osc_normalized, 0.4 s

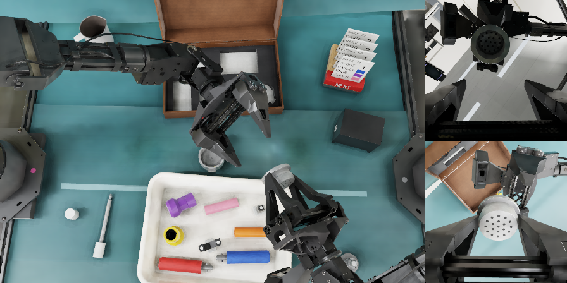R -39 -108 190, 87 44 -22, -22 74 64, 43. L 15 -58 205, -83 -54 11, 48 -61 63, 69. Camera -159 -11 792, 30 3 -95, 2 -100 -2

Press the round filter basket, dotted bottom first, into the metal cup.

[-0.018, 0.044, 0.055, -0.049, -0.109, 0.077, 1.00, 0.010, 0.001, -0.001, 0.003, 0.001, 0.004, -0.99]
